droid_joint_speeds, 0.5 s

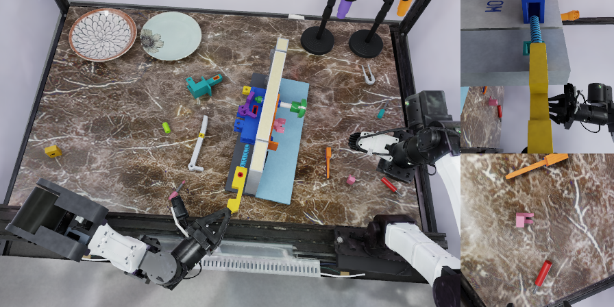R joints 8 56 55 -79 -2 -66, 163 -381 167, 18 6 -98, 93 -35 15, 28. L joints -109 117 42 77 -70 -88, 22 -20 149, 77 -64 1, -1 1 100, 16. Camera -156 -26 926, 39 1 -92, 6 -100 2

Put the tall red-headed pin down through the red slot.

[-0.23, 0.37, 0.02, -0.05, 0.28, 0.15, 0.71, 0.00, 0.00, 0.00, 0.00, 0.00, 0.00, 1.00]
